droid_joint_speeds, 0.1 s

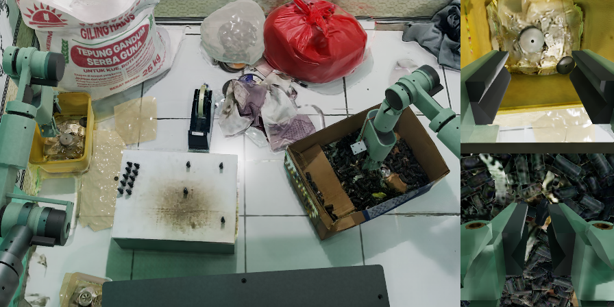R joints 147 -64 -138 -54 60 87 -72, 529 -357 58, -2 -3 -100, 98 22 -2, 14. L joints 33 90 -97 -48 0 97 -99, 646 444 162, 12 6 -99, 99 -3 11, 45. Camera 13 37 1355, 40 -2 -92, -6 -100 0

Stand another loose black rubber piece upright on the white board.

[0.10, -0.16, -0.04, 0.41, 0.01, 0.05, -0.03, 0.82, 0.00, 0.00, 0.00, 0.00, 0.00, 0.00, 0.00, 0.38]
